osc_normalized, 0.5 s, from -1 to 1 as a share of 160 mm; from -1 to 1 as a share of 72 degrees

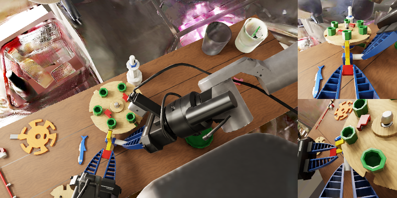R 278 6 201, 19 75 -63, 64 -58 -50, 13. L 275 71 196, 74 -60 -29, -63 -78 0, 23. Camera 131 19 878, 32 -16 -93, -45 -89 0

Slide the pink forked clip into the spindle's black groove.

[-0.006, -0.035, 0.035, 0.000, 0.000, 0.000, 0.51, -0.030, 0.019, 0.011, 0.000, 0.001, -0.001, 0.34]
